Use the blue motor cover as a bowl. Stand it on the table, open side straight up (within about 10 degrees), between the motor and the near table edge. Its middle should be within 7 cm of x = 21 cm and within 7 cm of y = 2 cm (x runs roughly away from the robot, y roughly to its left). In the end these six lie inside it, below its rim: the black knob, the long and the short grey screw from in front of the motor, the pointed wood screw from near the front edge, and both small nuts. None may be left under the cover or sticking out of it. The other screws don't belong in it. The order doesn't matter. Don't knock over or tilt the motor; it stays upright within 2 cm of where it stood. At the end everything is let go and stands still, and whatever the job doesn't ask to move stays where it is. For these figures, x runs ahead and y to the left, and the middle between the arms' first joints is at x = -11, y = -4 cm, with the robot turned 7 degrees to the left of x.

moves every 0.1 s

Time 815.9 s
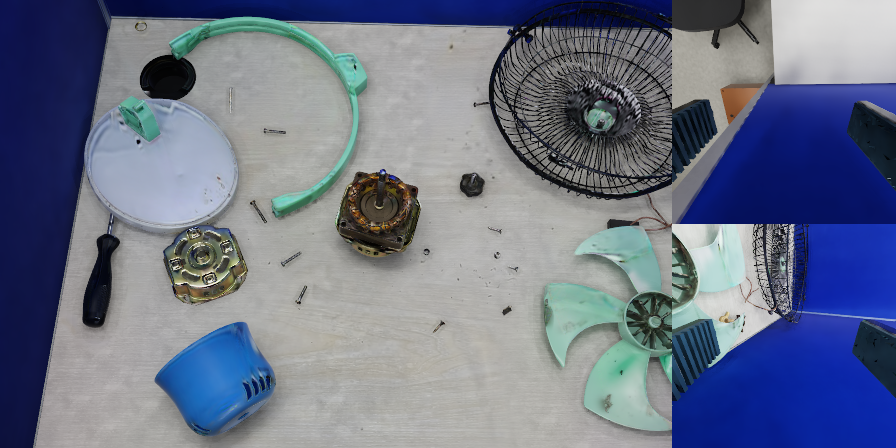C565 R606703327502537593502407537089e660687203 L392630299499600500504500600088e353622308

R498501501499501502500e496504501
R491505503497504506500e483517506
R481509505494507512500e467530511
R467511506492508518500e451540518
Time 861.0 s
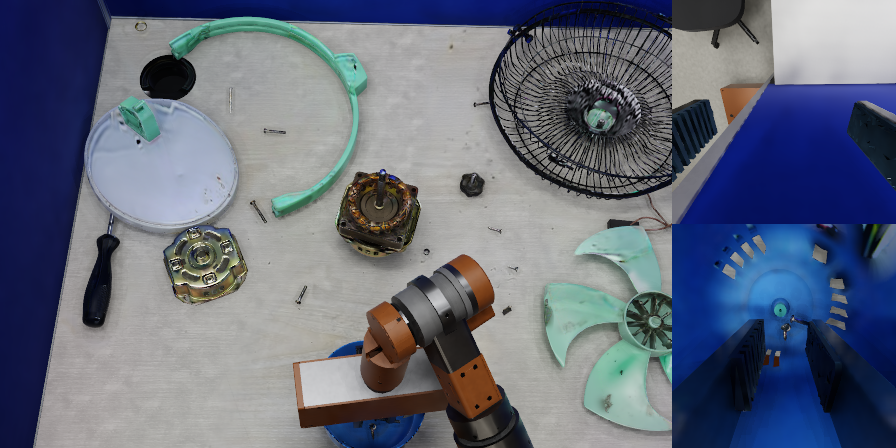C565 R511724299496600502600504508027e555701254 L392630299499600500504500600088e353622308

R484422532507516512500e477473541
R492461515504506506500e489486520
R498492503
hold
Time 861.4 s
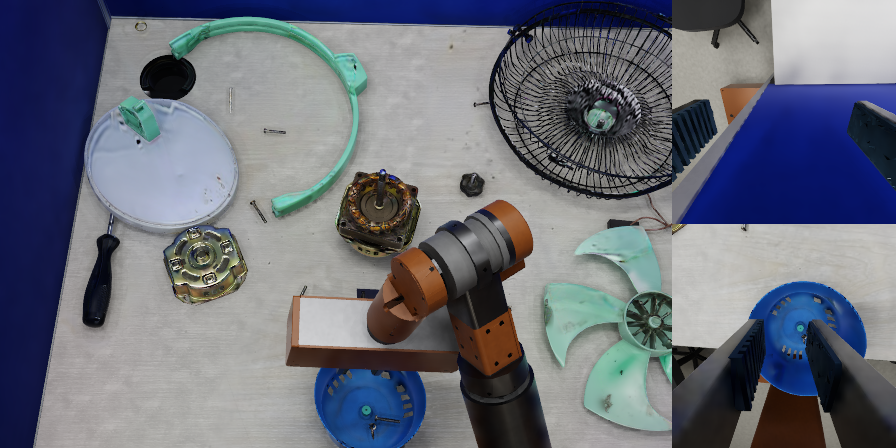C565 R508709306488599508599512498027e550695264 L392630299499600500504500600088e353622308

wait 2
R496501503501501499500e500499502
R487505512503501498500e502497510
R477511522505502497500e504494519
R472518529506504495500e505490526
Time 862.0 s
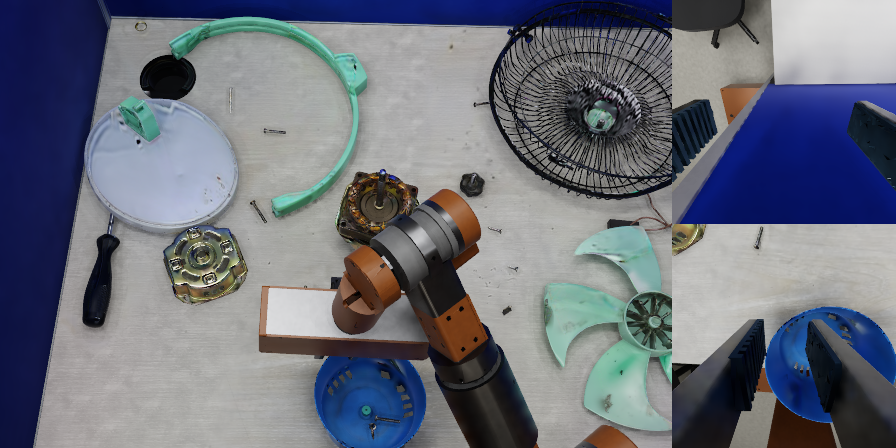C565 R500713312492599513600509496027e551693270 L392630299499600500504500600088e353622308

R472524534507506494500e506487531
R477529537507509494500e507484533
R485531537506511495500e507483532
R494528536506511496500e506484528
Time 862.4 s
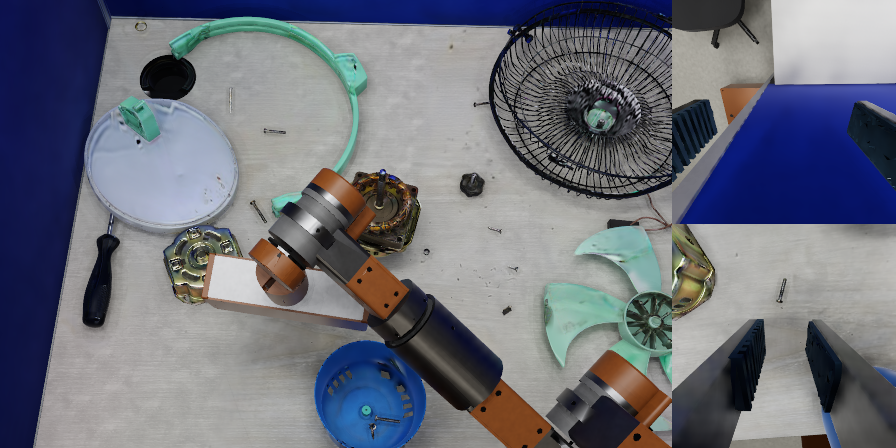C565 R491725328502597523598502482027e554687282 L392630299499600500504500600088e353622308

R500522531505509496500e504486521
R502513520503506497500e502491513
R501504508e501497505
hold
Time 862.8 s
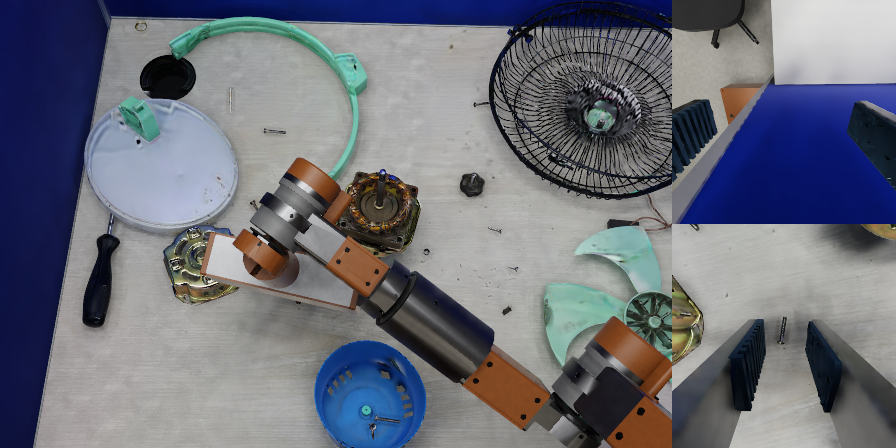C565 R492730335507596526597500475027e555683288 L392630299499600500504500600088e353622308

hold
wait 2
R500505501
R500509503
R500510503
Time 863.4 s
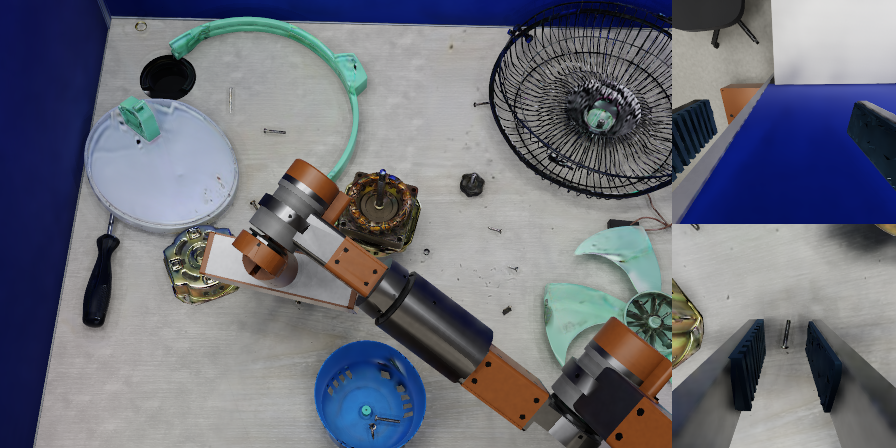C565 R492732336507596527597500475027e555684287 L392630299499600500504500600088e353622308

R499510502
R500506501
R501506501
R500508502
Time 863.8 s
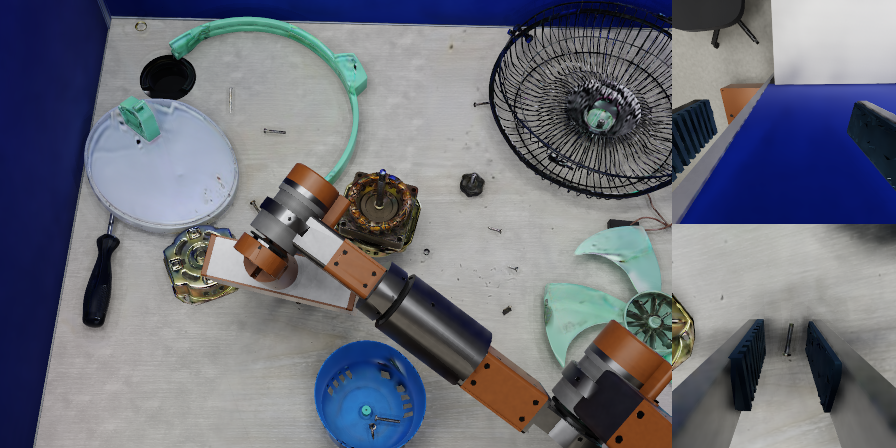C565 R491736337507596527597500475027e555684287 L392630299499600500504500600088e353622308

R500506501
R500505501
R500505501
R501504500
